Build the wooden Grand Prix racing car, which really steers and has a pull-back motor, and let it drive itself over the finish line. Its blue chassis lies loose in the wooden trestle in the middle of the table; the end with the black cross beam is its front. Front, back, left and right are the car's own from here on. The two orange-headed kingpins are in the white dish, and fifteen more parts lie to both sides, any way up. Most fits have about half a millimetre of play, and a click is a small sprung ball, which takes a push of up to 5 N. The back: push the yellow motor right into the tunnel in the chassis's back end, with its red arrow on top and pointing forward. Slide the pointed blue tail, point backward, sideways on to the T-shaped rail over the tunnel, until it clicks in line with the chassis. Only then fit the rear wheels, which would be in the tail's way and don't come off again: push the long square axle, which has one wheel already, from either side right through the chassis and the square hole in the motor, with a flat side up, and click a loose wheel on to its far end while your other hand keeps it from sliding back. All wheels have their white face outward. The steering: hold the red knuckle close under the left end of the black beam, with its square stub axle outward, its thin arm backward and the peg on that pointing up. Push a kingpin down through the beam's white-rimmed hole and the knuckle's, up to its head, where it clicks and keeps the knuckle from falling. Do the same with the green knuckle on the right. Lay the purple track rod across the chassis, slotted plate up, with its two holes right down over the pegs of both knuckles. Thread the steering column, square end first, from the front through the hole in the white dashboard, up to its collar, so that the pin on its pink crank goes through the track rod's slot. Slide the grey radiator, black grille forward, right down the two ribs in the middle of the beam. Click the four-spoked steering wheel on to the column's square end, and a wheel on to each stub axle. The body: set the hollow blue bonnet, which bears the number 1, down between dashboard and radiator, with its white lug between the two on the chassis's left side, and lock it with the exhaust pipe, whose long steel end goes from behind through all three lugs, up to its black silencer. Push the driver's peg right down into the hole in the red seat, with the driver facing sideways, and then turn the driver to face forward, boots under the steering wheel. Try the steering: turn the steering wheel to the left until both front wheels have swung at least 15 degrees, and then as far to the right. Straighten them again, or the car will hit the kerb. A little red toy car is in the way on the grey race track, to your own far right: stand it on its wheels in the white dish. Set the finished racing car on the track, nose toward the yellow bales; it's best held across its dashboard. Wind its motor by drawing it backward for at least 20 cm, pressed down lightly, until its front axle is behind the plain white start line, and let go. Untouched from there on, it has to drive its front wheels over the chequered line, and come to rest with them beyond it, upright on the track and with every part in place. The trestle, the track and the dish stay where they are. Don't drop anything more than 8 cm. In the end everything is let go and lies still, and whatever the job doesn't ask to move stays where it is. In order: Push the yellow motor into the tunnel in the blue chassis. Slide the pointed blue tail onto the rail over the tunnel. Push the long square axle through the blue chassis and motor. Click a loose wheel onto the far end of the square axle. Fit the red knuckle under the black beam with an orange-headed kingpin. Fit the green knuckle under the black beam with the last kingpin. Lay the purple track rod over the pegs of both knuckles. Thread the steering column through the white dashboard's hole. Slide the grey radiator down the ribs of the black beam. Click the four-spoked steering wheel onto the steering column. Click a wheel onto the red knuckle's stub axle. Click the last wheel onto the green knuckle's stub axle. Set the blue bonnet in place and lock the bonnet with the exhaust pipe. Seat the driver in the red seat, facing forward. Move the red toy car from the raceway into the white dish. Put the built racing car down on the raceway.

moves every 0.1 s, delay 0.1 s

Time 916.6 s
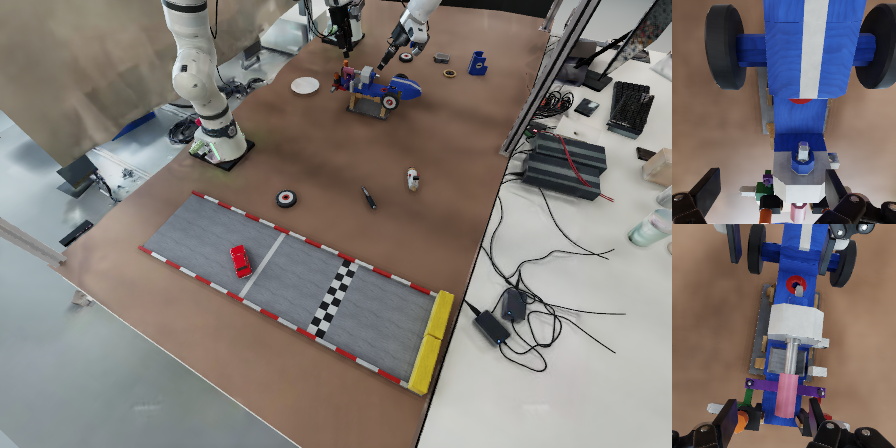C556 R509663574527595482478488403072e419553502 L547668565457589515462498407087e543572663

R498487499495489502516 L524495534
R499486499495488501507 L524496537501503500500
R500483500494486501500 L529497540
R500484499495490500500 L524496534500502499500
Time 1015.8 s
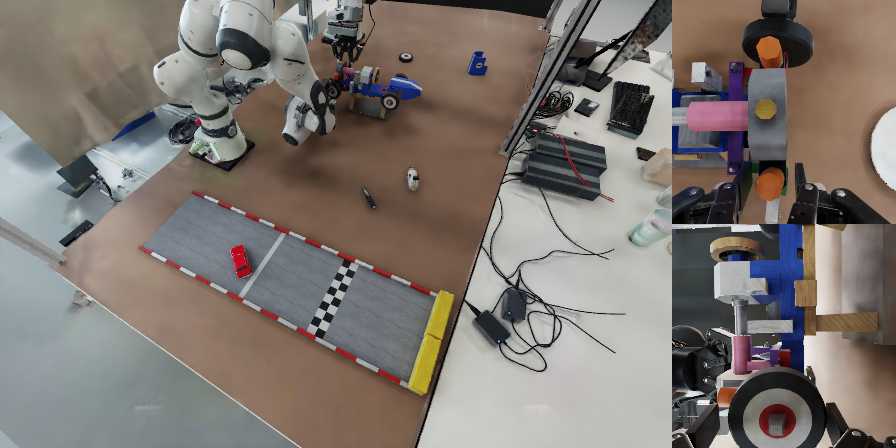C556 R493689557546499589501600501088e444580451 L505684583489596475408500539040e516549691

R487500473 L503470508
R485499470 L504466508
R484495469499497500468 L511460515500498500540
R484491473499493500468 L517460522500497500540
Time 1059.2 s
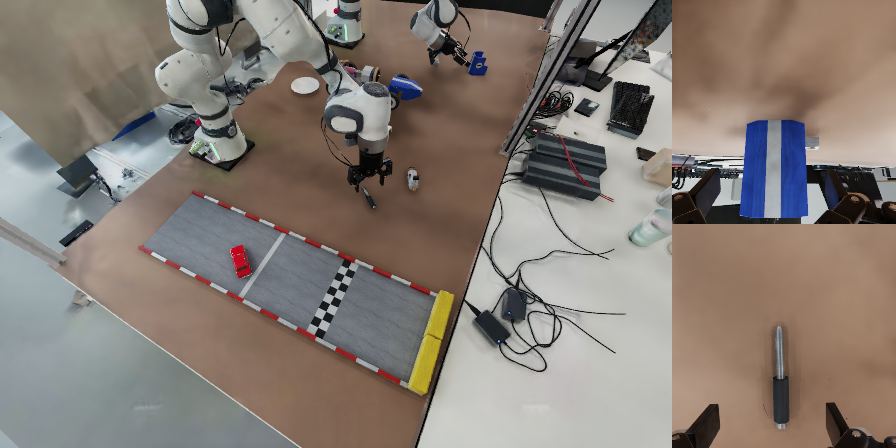C556 R524702424502600492595500532088e433565459 L662703632586551496504500600087e553574667

hold
hold
hold
R503509497500500500464 L499499500496497500500
R505517495500500500464 L498498499492495500500
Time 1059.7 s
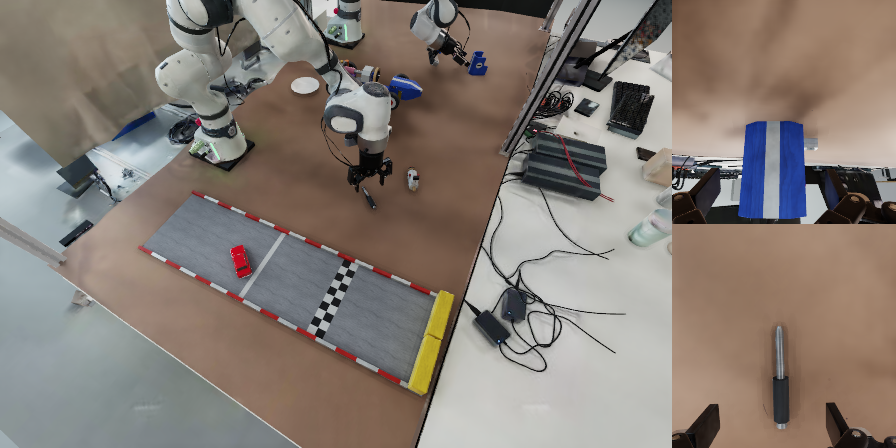C556 R524702424502600492595500532086e433565459 L662703632586551496504500600087e553574667

R506527494500500500466 L497498499487492500500
R507535492500500499476 L497498500483489500500
R509536491499500499485 L497498501479487500500
R510534491498500498494 L496498501477486500500
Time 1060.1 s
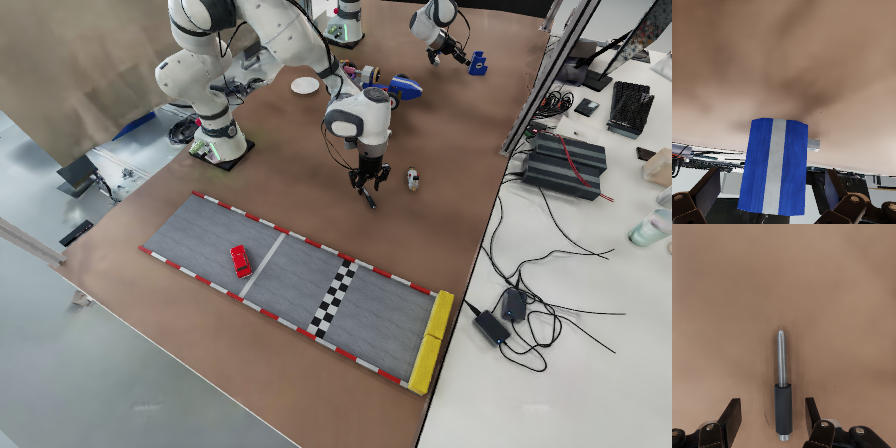C556 R523708424501600494595501531051e435567457 L661702632586550496497514599087e553573668

R511527491498499498500 L496499501476485501500
R511522492498499498500 L496499501475485501500
R511515493498499497500 L496498501475485501500
R510511493497499497500 L496498501475485500500
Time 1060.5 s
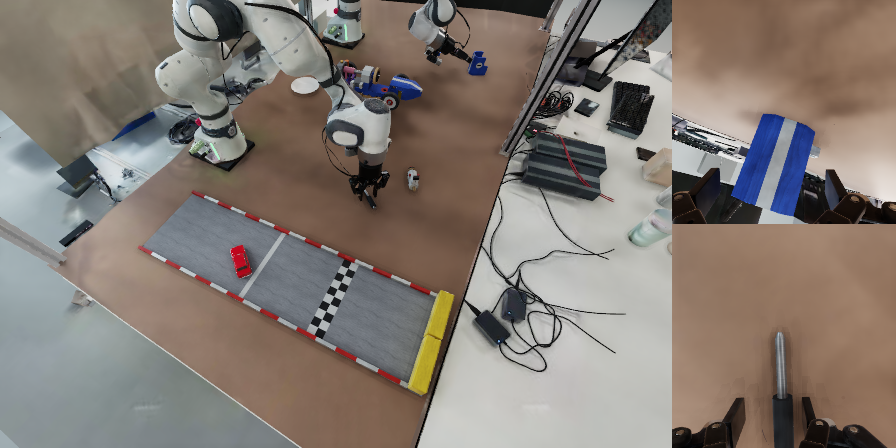C556 R524713423500600494595501530052e438570456 L660702631587550496484536592087e554572670

R509509494497499497479 L496499501475485500500
R508508494497499498479 L495499501475485500500
R508508494497498498482 L495500501475485501500
R508508494498498498491 L496500502475484501500
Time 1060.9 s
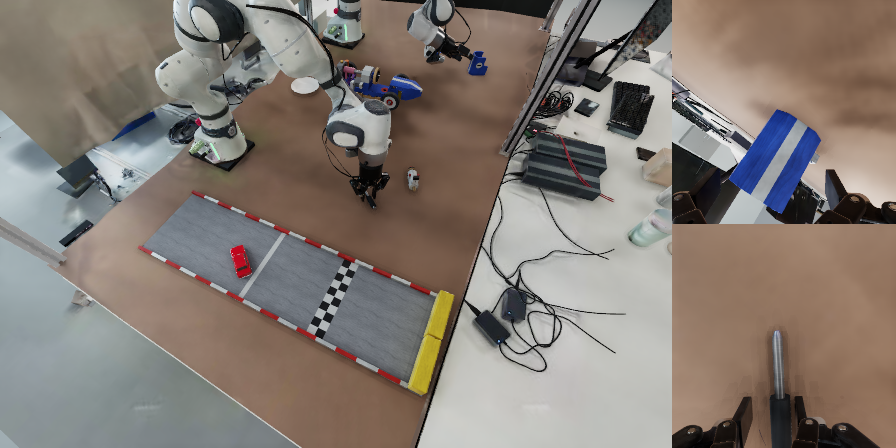C556 R524713423501600493595501531031e439571455 L659701631588548496473556578087e554571672

R506507495498499498469 L496500502475484501500
R504506497499499499469 L496500503475484501500
R503503498499500499472 L495500503475484501500
R502500500500500500481 L495500503475483501500
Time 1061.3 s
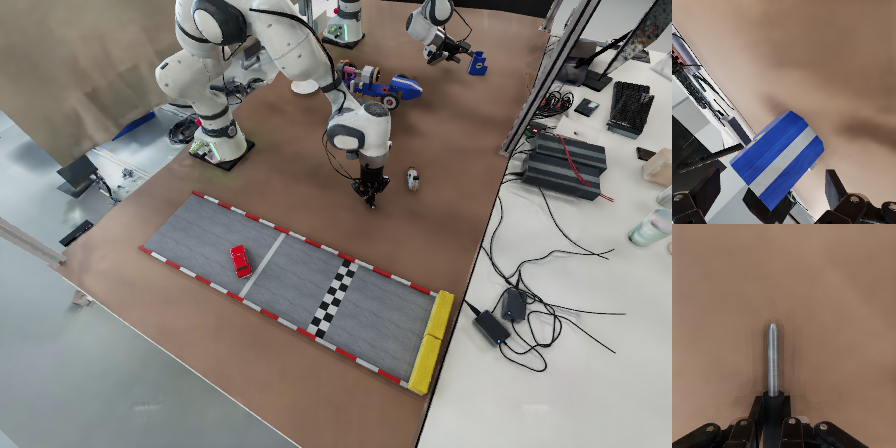C556 R526715422503600492595500532018e440572455 L658700630588547495465573559087e555570673

R501500500500500500482 L495500503475483501500
R500500500500500500482 L495501503475483502500
R499500500500500500482 L495501504474483502500
L495501504474483502500
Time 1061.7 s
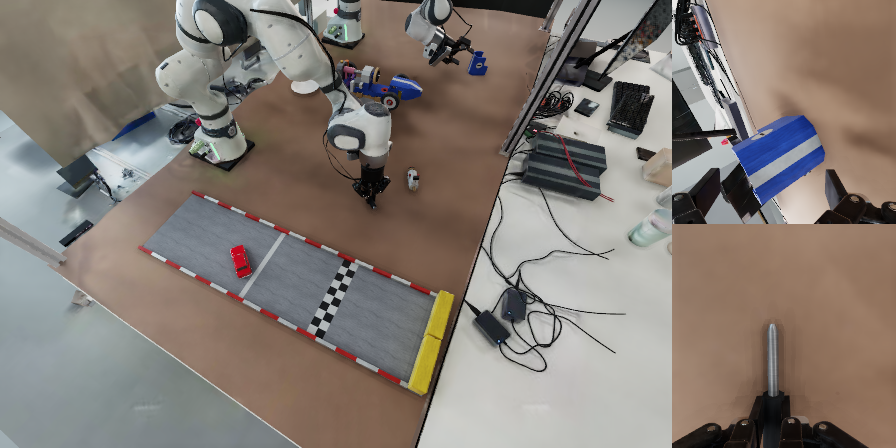C556 R526715422503600492595500532018e440573455 L658699630589546496458584535087e555570674

L495501504475483501500
L495501504475483501500
L495502504475482502500
L495502504474482502500
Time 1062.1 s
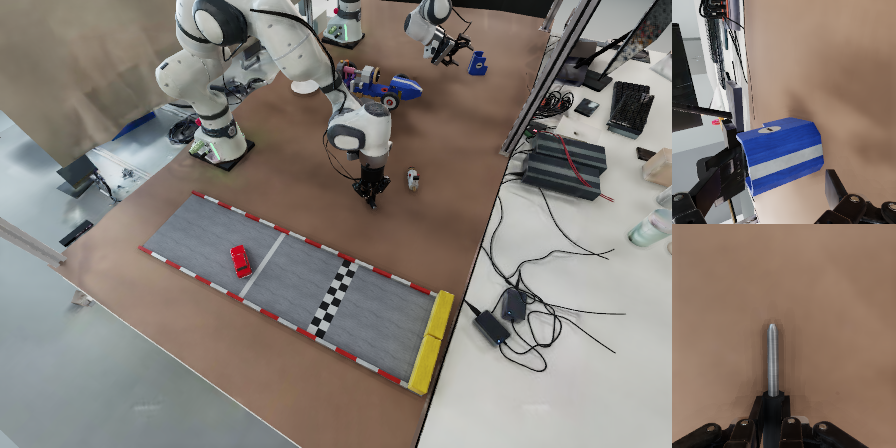C556 R526715422503600492595500532018e440573455 L657698630589545497455589509087e555569675

L495502504474483502500
L495502504474483502500
L495502504474483502500
L495502504475482502500
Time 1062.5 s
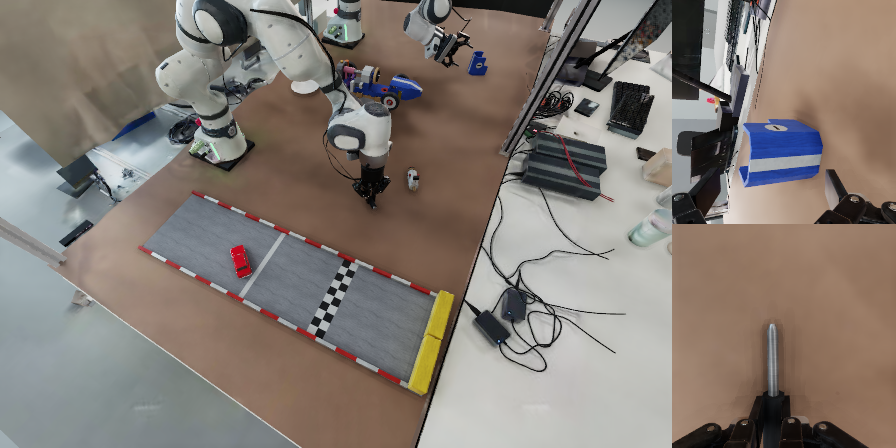C556 R526715422503600492595500532018e440573455 L656697630589545498456588481087e555568676

L495502504475482502500
L495502503474483502500
L496502503474483501500
L497503504474483501500
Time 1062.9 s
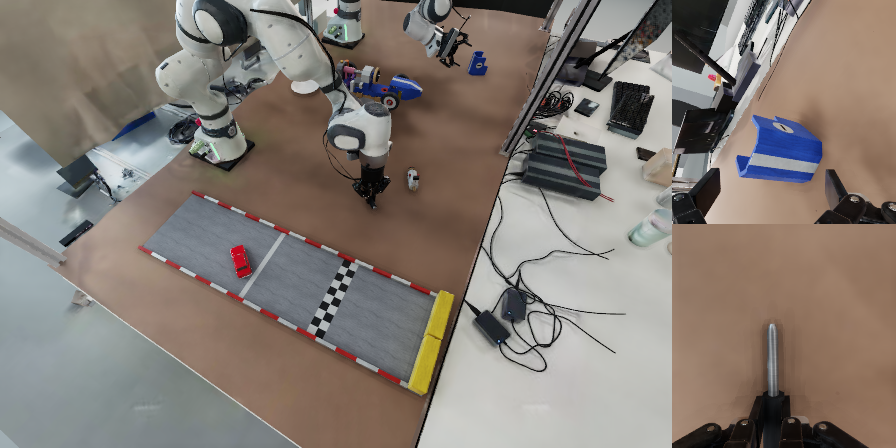C556 R526715422503600492595500532018e440573455 L655696629589545500460580456087e556568677

L499504504474482502500
L500506504474482502500
L501506504474482502500
L502507503474483502500
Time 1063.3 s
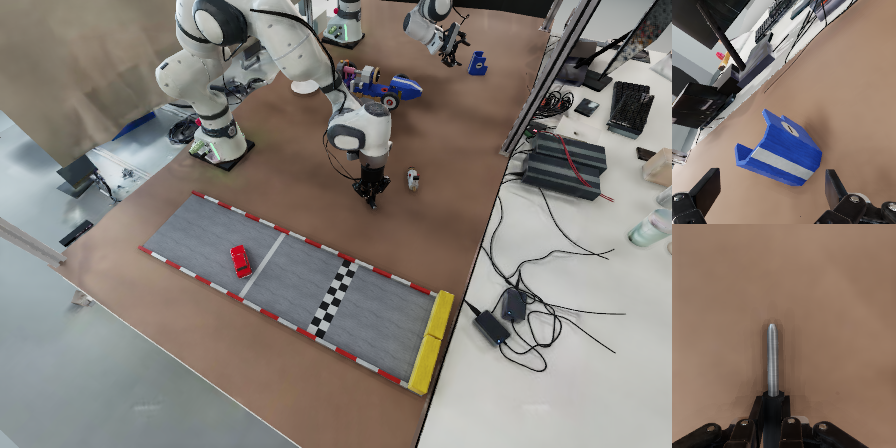C556 R526715422503600491595500532018e440573455 L655696630589545501467567433087e556568678

L503507502474483502500
L503507501474483502500
L504507500473482502500
L505508499473482502500
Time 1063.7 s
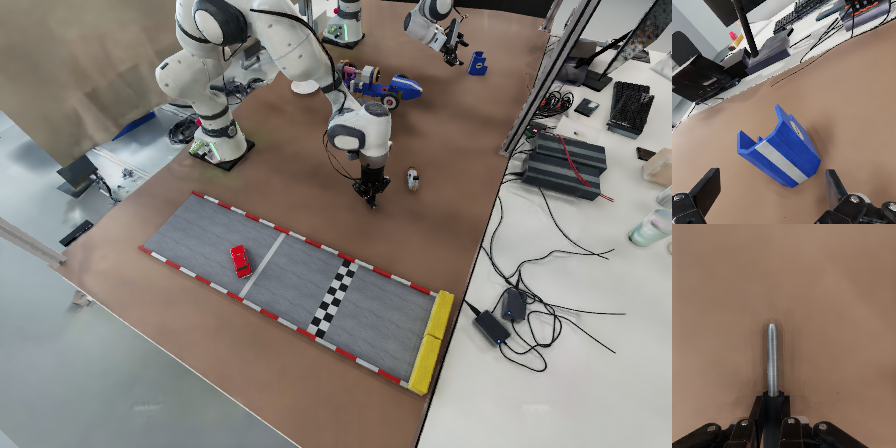C556 R526715422503600491595500532018e440573455 L656696631589546503477549416087e557567680

L506508499473482502500
L506509499473483502500
L506510498474483502500
L506512498474483502500
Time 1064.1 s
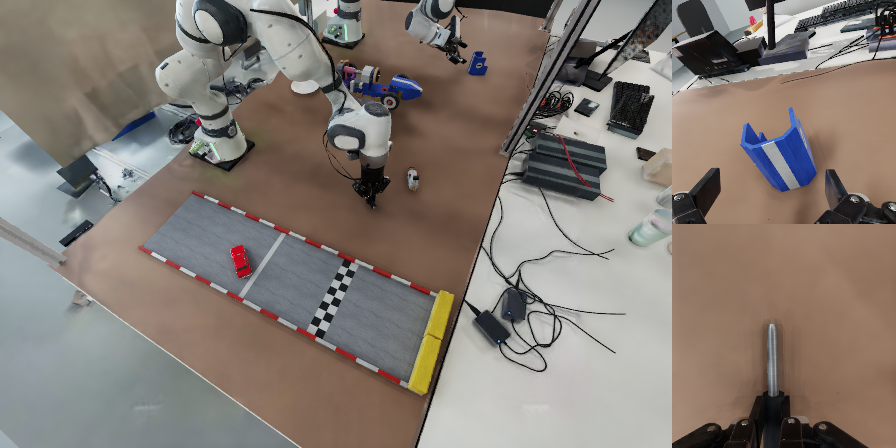C556 R526715422503600491595500532018e440573455 L657696631589546503489527404087e558567681

L506513497476484502500
L507514497478485502500
L508516497483488502500
L510518497488491503500
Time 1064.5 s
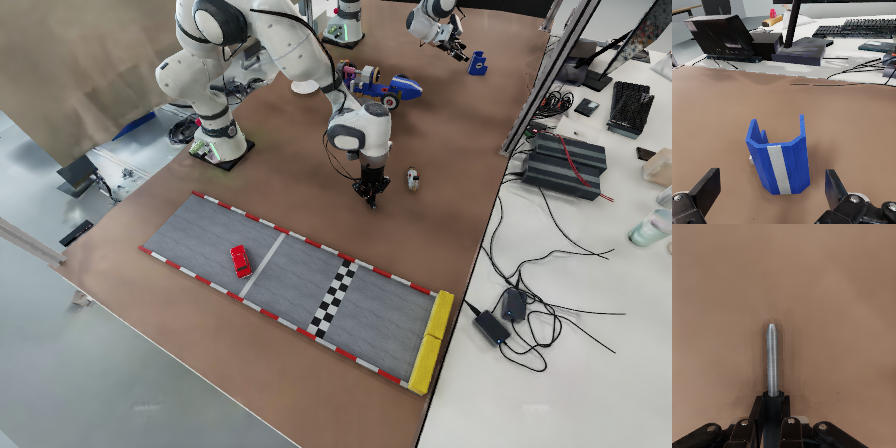C556 R526715422503600491595500532018e440573455 L658695631588547504500509400087e559568682

L511520497491493503500
L512521496493494503500
L511522495494495503500
L508520494494496503500
